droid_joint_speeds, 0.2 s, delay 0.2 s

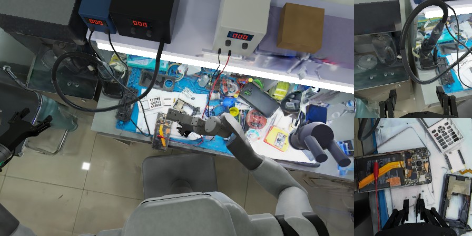R joints 5 26 -37 -112 -20 58 52, 323 -21 37, 21 48 -85, 92 -39 1, 17. L joints 24 44 -56 -118 -16 60 -70, 365 424 302, 73 -35 -58, -41 -91 4, 72. Camera 183 6 1007, 18 -2 -98, -11 -99 0

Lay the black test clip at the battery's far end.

[-0.01, 0.01, 0.02, 0.02, 0.01, -0.04, 0.00, 0.75, 0.00, 0.00, 0.00, 0.00, 0.00, 0.00, 0.00, 0.00]
